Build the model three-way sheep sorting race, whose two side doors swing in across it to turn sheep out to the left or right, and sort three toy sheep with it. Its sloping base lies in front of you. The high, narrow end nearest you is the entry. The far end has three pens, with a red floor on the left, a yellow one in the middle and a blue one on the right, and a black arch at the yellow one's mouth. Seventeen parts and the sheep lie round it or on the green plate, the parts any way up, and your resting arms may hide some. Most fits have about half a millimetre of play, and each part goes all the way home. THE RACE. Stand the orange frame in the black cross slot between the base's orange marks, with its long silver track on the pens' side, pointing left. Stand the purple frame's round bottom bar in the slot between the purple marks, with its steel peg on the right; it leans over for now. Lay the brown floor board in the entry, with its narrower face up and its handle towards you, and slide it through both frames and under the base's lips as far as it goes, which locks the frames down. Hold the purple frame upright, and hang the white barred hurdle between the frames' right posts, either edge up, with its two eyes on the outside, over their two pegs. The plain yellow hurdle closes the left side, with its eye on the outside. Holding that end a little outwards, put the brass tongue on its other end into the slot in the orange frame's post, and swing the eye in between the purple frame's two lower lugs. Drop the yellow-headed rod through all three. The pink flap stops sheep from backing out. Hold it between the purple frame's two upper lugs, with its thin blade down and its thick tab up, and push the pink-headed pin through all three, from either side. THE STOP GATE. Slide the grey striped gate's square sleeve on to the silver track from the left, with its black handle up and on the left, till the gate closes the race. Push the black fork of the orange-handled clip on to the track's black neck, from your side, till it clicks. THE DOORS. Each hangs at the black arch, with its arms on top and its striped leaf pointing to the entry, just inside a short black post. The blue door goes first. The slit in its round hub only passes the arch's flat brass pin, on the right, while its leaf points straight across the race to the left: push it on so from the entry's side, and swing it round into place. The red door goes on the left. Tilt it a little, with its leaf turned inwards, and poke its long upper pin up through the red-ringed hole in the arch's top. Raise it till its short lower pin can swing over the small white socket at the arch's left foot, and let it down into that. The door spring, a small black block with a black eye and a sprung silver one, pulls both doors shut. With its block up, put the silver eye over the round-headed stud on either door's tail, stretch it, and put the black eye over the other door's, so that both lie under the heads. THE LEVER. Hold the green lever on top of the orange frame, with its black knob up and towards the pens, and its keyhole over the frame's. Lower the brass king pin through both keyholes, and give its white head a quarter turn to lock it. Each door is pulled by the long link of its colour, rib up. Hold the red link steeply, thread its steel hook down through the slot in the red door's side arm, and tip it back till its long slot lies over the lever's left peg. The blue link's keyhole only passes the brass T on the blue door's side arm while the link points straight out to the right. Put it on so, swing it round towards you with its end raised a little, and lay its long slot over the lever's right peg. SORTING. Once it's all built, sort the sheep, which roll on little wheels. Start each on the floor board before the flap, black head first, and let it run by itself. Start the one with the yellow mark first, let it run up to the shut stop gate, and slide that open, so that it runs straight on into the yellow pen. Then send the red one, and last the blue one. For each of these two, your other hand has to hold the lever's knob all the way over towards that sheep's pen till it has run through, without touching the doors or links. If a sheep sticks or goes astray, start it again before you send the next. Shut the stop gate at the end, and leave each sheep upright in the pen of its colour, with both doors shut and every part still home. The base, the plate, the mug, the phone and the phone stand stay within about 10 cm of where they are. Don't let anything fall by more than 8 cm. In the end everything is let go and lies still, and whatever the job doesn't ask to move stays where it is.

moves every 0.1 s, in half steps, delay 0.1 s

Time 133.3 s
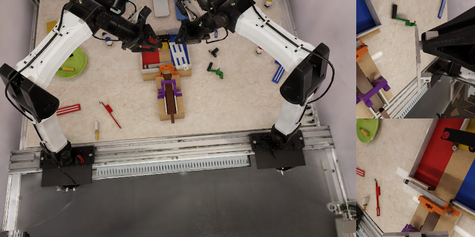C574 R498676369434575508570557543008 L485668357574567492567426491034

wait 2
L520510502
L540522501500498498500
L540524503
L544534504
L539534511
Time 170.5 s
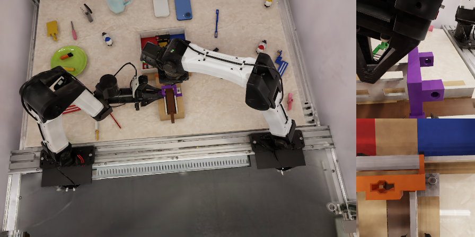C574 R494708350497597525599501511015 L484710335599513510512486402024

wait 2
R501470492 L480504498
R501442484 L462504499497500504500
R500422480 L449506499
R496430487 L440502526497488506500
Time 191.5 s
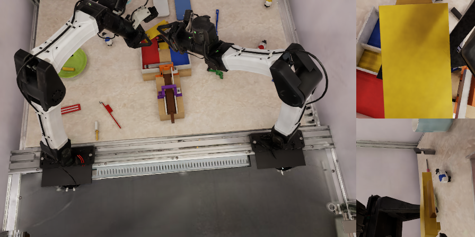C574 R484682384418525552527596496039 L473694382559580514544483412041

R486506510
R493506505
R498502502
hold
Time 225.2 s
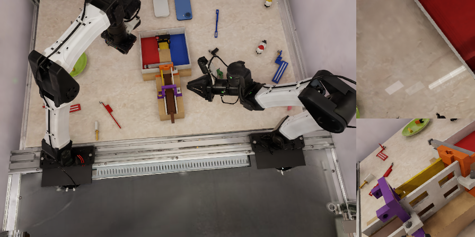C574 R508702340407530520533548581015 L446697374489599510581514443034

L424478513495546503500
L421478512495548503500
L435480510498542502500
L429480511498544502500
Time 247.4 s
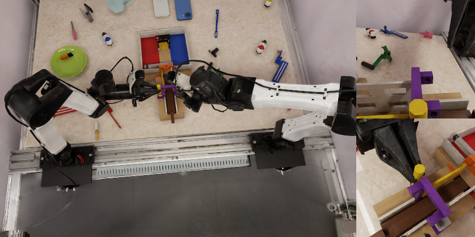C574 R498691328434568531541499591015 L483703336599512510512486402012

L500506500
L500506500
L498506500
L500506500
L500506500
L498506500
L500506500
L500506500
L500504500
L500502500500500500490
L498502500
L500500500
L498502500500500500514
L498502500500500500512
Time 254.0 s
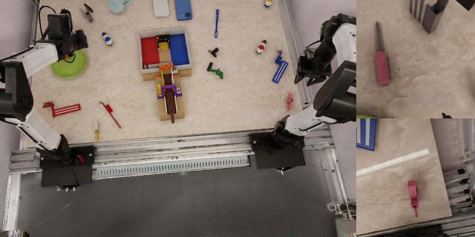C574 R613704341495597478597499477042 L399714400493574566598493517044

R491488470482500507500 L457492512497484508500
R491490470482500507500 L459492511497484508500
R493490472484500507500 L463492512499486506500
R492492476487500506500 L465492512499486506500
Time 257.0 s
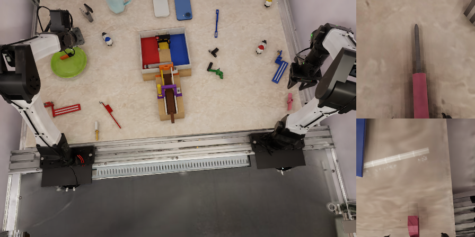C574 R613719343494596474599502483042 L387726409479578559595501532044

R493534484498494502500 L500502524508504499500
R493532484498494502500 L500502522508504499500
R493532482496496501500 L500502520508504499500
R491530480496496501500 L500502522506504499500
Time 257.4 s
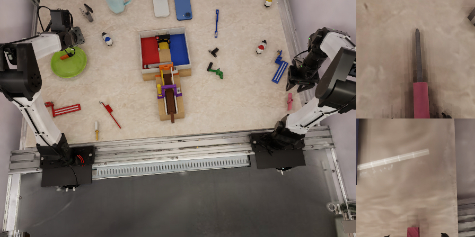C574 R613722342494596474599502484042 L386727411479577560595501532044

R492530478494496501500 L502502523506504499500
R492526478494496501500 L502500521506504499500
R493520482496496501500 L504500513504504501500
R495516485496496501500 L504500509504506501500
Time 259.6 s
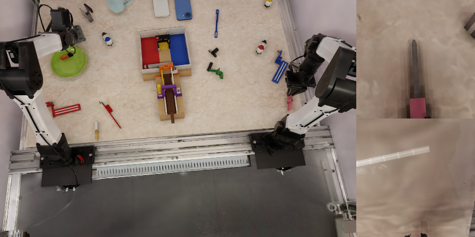C574 R611726339494596472599502486009 L386728414480575563595500530012

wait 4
L501478494496500499490
L502454490494502501490
R498474500 L525420488498510502490
R496448499498502502492 L549388489501518504490
R487438518506498501492 L567372488509526506490
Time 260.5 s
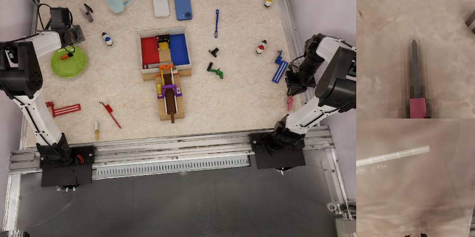C574 R611726338493595470599503486009 L386726411480579558595502530012

R482432543518494499492 L582364495517532505490
R475436560529490497492 L586370496519534506490
R474450550525492498492 L564402496515528505490
R467460555526490501492 L561416487513528506490
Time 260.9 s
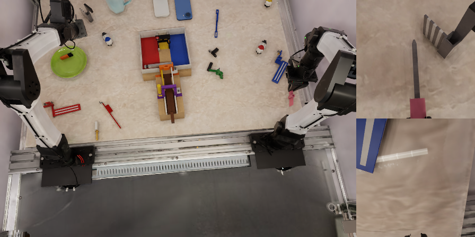C574 R609719342496597475600502491009 L397712411486576564598503519012

R460466560530490503492 L563422479513528506490
R450466570534486504492 L574414473513532506490
R459468570534490502492 L567418476513528505490
R457466578538490503492 L566416474515530505490
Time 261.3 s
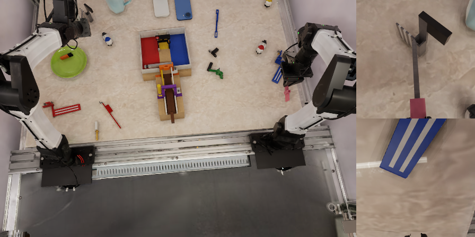C574 R603717347498598482600502501009 L406704408492573567600505506012

R453468579540488505492 L563422467515530505490
R442466585543486508492 L571424458515534507490
R449466576539488507492 L563430467513530505490
R445462577541488510492 L565424465515530505490
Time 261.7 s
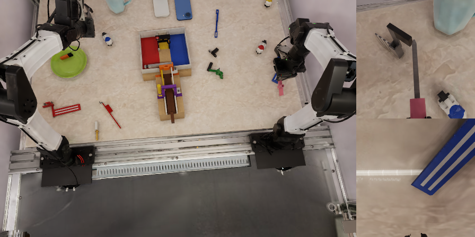C574 R597716352498599490600503509009 L413698404497571570600507496012

R441460577541488512492 L562426461515530505490
R430456581545484512492 L568426452517534505490
R440456574541488512492 L559432458515530505490
R436452574542488514492 L559430456518530503490
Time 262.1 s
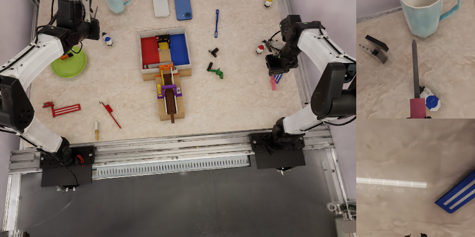C574 R588714358496600500598504520009 L423689397506568573598510482012

R430450572542488516492 L557430454517532505490
R418446572543484518492 L564430441517534505490
R429448566539486517492 L556436449518530503490
R425444564539486519492 L555434447518532503490
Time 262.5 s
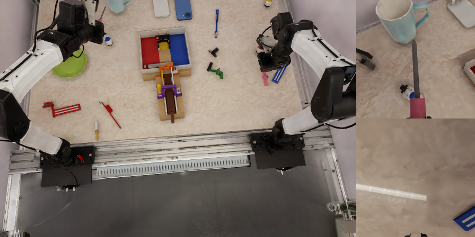C574 R581713361492599508596505527009 L430684392513565575595513472012

R419438562541486522492 L553440445519532506490
R405432564542482524492 L561440436519536508490
R418436558539486521492 L553448445517532505490
R417432556538486523492 L551446442520532504490
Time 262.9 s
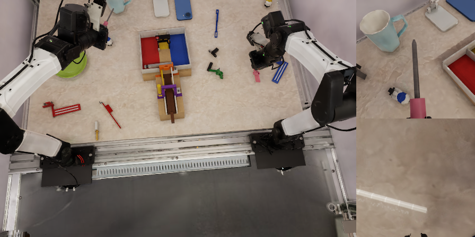C574 R572710364487598515593507536009 L438678384521562576590518460012

R411428551540484526492 L548450440519532506490
R398422548542480528492 L555452431521536506490
R386414544543476532492 L560450426523540506490
R385412540542478534492 L556454427525538507490
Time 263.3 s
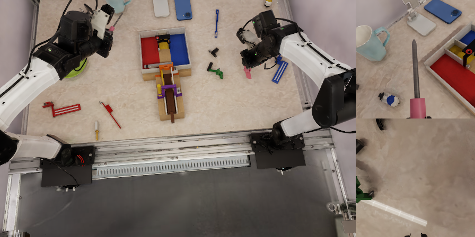C574 R562707366480595522588508546009 L444673376530558576583523449012

R384408535542478536492 L554460429525538507490
R383404529540476538492 L553466431527538507490
R382400523540476538492 L553468434529536507490
R383400519537476539492 L550468436531536506490
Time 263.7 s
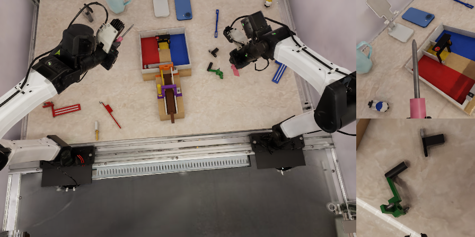C574 R548702365468591528581511558009 L452672364540556573572531437012

R407408521532484534492 L538464458528526503490
R407404517532482536492 L537468462528526501490
R406400511532482538492 L537472462528524503490
R392392502535476541492 L544482449530528503490
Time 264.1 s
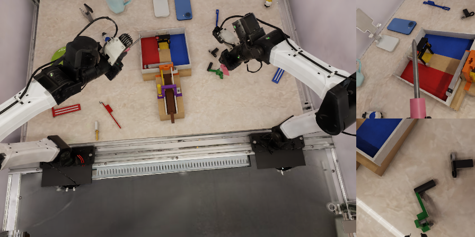C574 R538698364459586530574513566009 L457672356547553570561538430012

R408398505532482538492 L536478458526524501490
R409396499530480538492 L531478463528522501490
R407394495529480540492 L531482463530522502490
R397388483531476542492 L539492454532526504490
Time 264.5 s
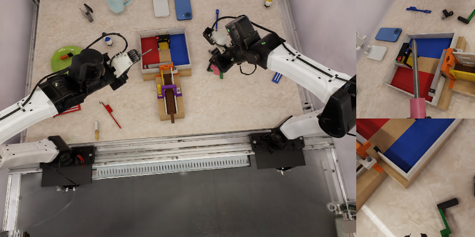C574 R528694360450581530566514573009 L462675349553552567549545426012

R408392489527480542492 L534488461528522501490
R411390486527480544492 L531490465528520501490
R414388482527480544492 L529492465530520502490
R404384470526476546491 L533504453532524504490
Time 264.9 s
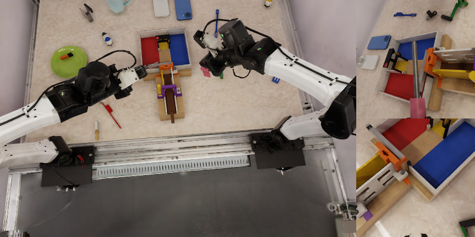C574 R519689356440575529558515580010 L466680342557551564538553424012

R416390472525478543491 L530496461526520501490
R420390469522478545491 L527496464529520499490
R423388465522478545491 L525494464529520497490
R415384452522474549491 L527506452531524500490
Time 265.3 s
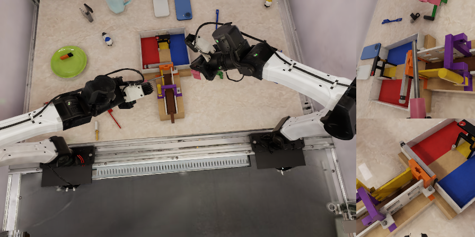C574 R510684350431568526548515586010 L470686334561551561525560424012

R428394458520478544491 L524498460527520499490
R431396457518478546491 L519496461527520497490
R434398451518476546491 L516500458525520496490
R428398436520472548491 L516514446524524500490
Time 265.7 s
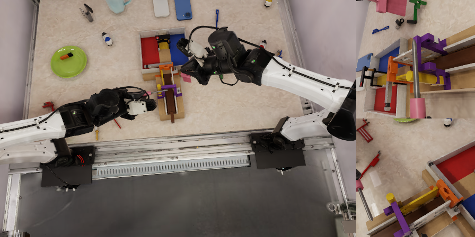C574 R501677343422559522537516592010 L472692327565550557513567427012

R441408446517476542491 L514506458521518498490
R447424444515476541491 L512504455523520498490
R450436440512476543491 L509508453527522497490
R449446434512476543491 L508514445527524499490
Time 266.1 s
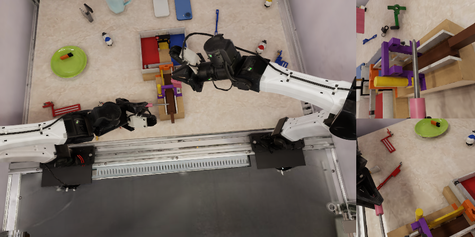C574 R494674335415551515526515595010 L472699319568551553500572430012

R459472446510480536491 L507500463521518496490
R471488470510486534491 L510476488516508489490
R479488490509492530491 L513462505513502484490
R485500495507494526491 L511464504511502486490
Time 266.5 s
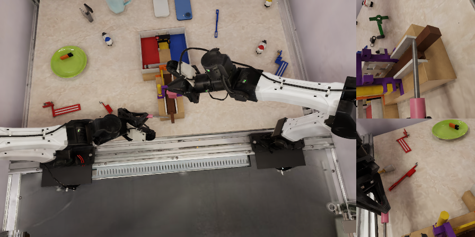C574 R491680327412546508517515597010 L472705312570552549490575435012

R482502497505494525491 L509468504508502487490
R482492499506496523491 L508470501508502487490
R484494499506496521491 L508474501506500489490
R484486501506496523491 L504482501504500491490
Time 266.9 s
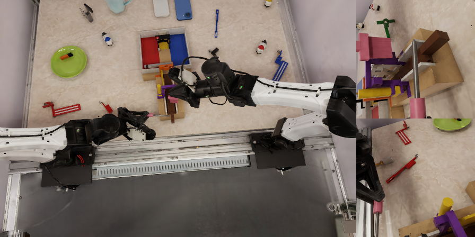C574 R492688326412546508517516597010 L473702313572548550492578437012

R485476503507496526491 L502492502
R485484505506496523491
R485480505506496521491
R484474507506496521491
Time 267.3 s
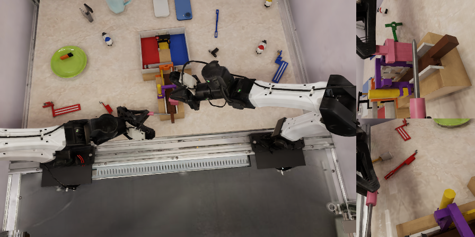C574 R492692326411545508516516597010 L473700313574544551495579439012

R484474509506496521491 L500504498
R484472511506496521491 L500504498
R484476511506496521491
R486476512507496520491
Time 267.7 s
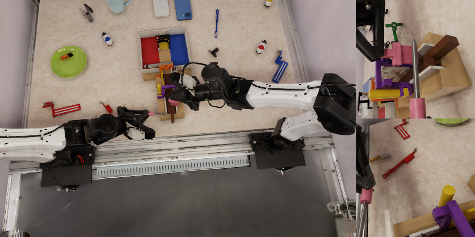C574 R492695327411545507516516597010 L473700313574544551495579439012

R488480510505496517491
R490484508505496515491
R493484507504496513491
R493484505504498513491
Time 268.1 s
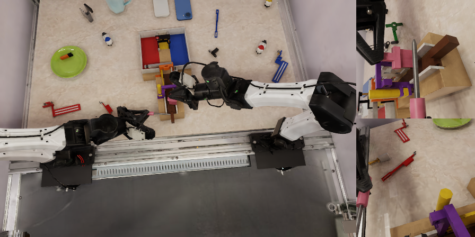C574 R491695328410542507515516598010 L473700313574544551495579439012

R493484503504498511491
R493484503504498511491
R493484503504498509491
R495484503504498509491
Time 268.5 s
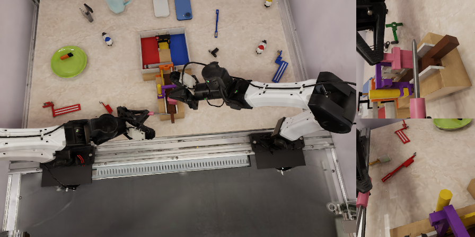C574 R491695328409542507515516598010 L473700313574544551495579439012

R495484503504498509491
R495484503502498509491
R495486503503498507491
R496486501503498507491
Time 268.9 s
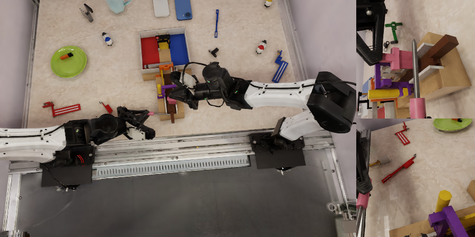C574 R491695328409540507515516598010 L473700313573545551495579439012

R496486501503498505491
R496488499
R498492500
R498494500
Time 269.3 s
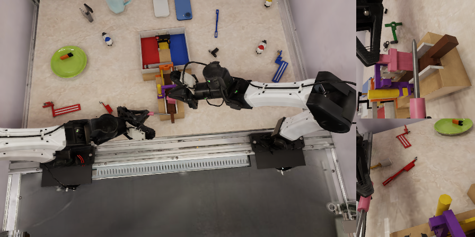C574 R491694328408539507514515598010 L473700313573545551495579439012

R498494502
R498494502
R498494502
R498494502
R498494500
R498494502
R498494500
R498494502
R498494502
R497496504498500502491
R497494506
R497494506
R497494508
R497496508496500501491
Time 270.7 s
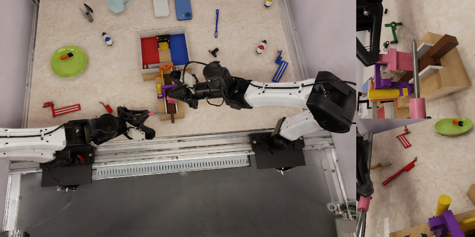C574 R491694328408538507513515598010 L473700313573545551495579439012

R497498508
R496498509494502499491
R494500511494502499491
R494502509494502499491
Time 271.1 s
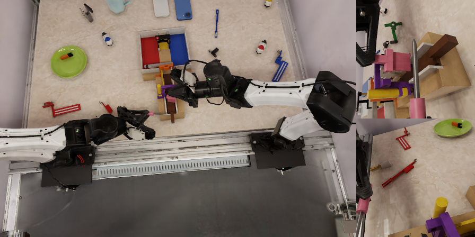C574 R491693329407537507513515598010 L473700313573545551495579439012

R497506506494502497491
R500512502492500497491
R500510502492500497491
R500510502492500497491
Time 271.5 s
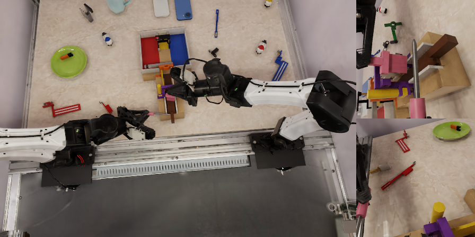C574 R490692330407537507513515598010 L473700313573545551495579438012

R500510502494502497491
R500510502494502497491
R500508500494502497491
R500506500
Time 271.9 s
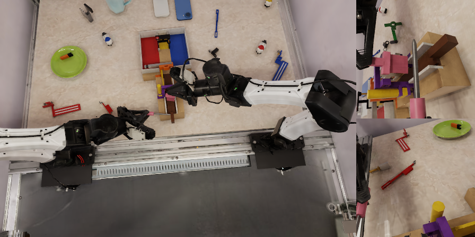C574 R490693330408538507514517598010 L473700313573545551495579438012

hold
hold
hold
hold
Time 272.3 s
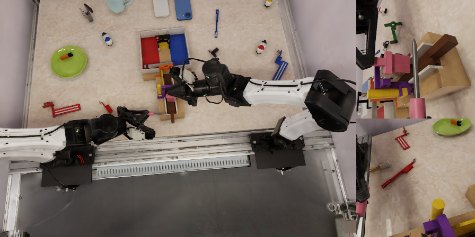C574 R490693330408538506514518597010 L473700313573545551495579438012

hold
R500500502
R499500504
R499500506
R499500506
R499500506
R499498506
R499498506502498500491
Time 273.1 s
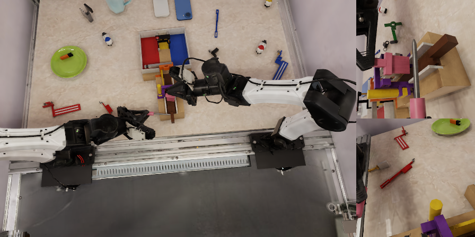C574 R490694331408539507515518597010 L473700313573545551495579438012

R501498506
R501500508
R501502508
R497502504
